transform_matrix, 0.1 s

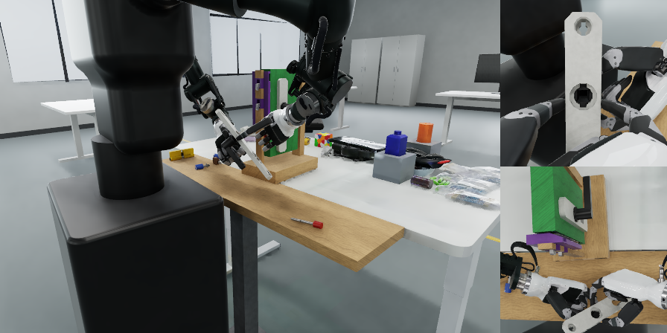R 230 -75 168, -70 59 -41, 69 71 -15, 37, tips -3 107 205, -4 165 212, -13 120 143, -34 125 145, -52 130 146. L 211 -57 157, -59 -76 27, 36 -55 -75, 23, tips 11 114 205, 12 158 210, 20 120 144, 41 126 145, 59 131 145. Camera -231 -769 348, 55 78 -30, 81 -58 -1
right matrix: -0.197 0.691 -0.696 0.230 0.389 0.706 0.591 -0.075 0.900 -0.155 -0.408 0.168; gripper: 0.037; thumb: -0.003 0.107 0.205; index: -0.004 0.165 0.212; middle: -0.013 0.120 0.143; ring: -0.034 0.125 0.145; little: -0.052 0.130 0.146
left matrix: -0.724 0.364 -0.586 0.211 0.340 -0.550 -0.762 -0.057 -0.600 -0.751 0.274 0.157; gripper: 0.023; thumb: 0.011 0.114 0.205; index: 0.012 0.158 0.210; middle: 0.020 0.120 0.144; ring: 0.041 0.126 0.145; little: 0.059 0.131 0.145

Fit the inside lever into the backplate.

right matrix: -0.197 0.691 -0.696 0.230 0.388 0.707 0.592 -0.075 0.900 -0.153 -0.407 0.169; gripper: 0.000
left matrix: -0.727 0.365 -0.582 0.212 0.335 -0.552 -0.764 -0.058 -0.600 -0.750 0.279 0.159; gripper: 0.000
